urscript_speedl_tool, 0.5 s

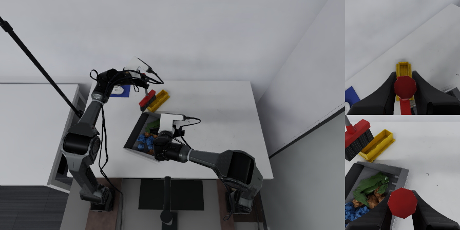R -15 782 392, 10 68 73, 99 -2 -11, 20. L -126 692 596, 49 66 58, 75 2 -66, 19. Camera 957, 0 87 50, 100 0 0

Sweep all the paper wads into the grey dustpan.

speedl(in_tool([0.000, 0.000, 0.000, 0.00, 0.00, 0.00]), a=5) # right
rq_move(255) # right
speedl(in_tool([0.085, -0.012, 0.048, -0.09, 0.05, 0.11]), a=5) # left
rq_move(255) # left
